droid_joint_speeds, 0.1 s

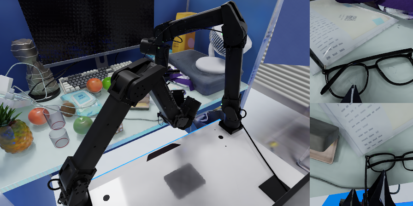R joints 31 100 80 -68 -3 46, 277 -131 107, -1 5 -100, -27 -96 -4, 0. L joints -79 134 71 28 -52 -30, 225 -174 13, 86 -35 -38, -38 -93 0, 0. Camera -308 239 535, 69 -41 -59, -51 -86 0

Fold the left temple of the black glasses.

[-0.47, -0.40, -0.58, 0.30, -0.06, -0.39, 1.00, -0.01, -0.01, -0.02, 0.00, -0.01, -0.01, 1.00]
